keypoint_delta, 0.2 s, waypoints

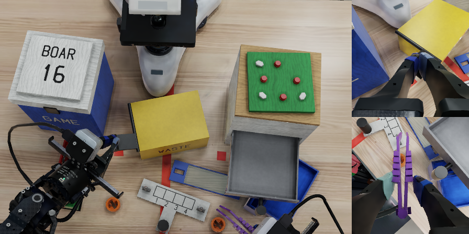R 134 805 57, -52 70 49, 69 0 72, 23. L -115 790 230, 56 42 71, 79 0 -62, 0. Camera 903, 0 94 33, 100 0 0

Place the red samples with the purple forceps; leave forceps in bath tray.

R510525522494503477476503476 L500500500
